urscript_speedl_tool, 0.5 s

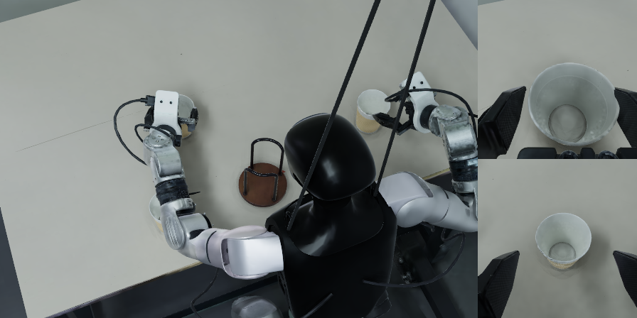R 325 1191 818, -50 57 65, 80 2 60, 82. L -130 1231 843, 13 43 89, 99 -1 -14, 75. Camera 1313, 0 86 50, 100 0 0

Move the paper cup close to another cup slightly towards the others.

speedl(in_tool([0.000, -0.001, 0.002, 0.00, 0.00, 0.00]), a=5) # right
rq_move(0) # right
speedl(in_tool([0.016, 0.005, -0.020, -0.07, 0.00, 0.03]), a=5) # left
rq_move(48) # left
